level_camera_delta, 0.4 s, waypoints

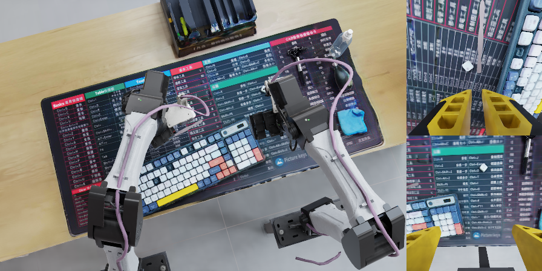R 190 1082 284, -9 95 30, 96 0 28, 94. L -106 1152 264, 8 100 1, 53 -3 -85, 14. Camera 1223, 0 98 22, 100 0 0

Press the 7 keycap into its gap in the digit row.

R500500500 L429483477511505488499
